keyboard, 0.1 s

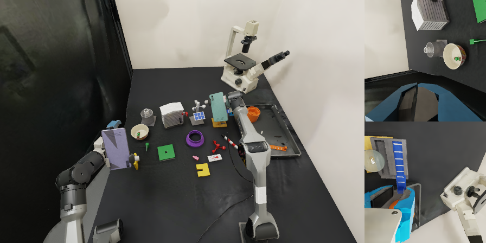R 303 756 749, 22 81 54, -4 -54 84, 30. L -261 590 444, 17 47 87, -8 88 -46, 48. Camera 858, -1 75 66, 100 1 0

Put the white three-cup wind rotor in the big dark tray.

R> a2 r6 s3
